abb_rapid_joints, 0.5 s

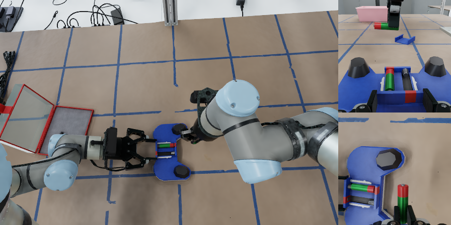R joints 107 -86 125 -136 -79 12, 396 -60 121, 6 23 -97, 8 -97 -23, 13. L joints -76 -117 -139 -50 24 128, 388 76 50, 0 -95 -31, -100 0 0, 62. Camera 171 -12 823, 42 4 -91, -3 -100 -6
T_ROB_R: MoveAbsJ [106.9,-86.3,124.9,-135.7,-78.6,12.3], vmax, fine, tool0;
T_ROB_R: g_MoveTo 13.1;
T_ROB_L: MoveAbsJ [-76.2,-116.6,-139.3,-50.3,23.5,127.7], vmax, fine, tool0;
T_ROB_L: g_MoveTo 61.9;

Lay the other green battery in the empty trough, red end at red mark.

T_ROB_R: MoveAbsJ [111.3,-86.7,123.0,-135.1,-76.0,-8.0], vmax, fine, tool0;
T_ROB_R: g_MoveTo 0.4;
T_ROB_L: g_MoveTo 22.3;
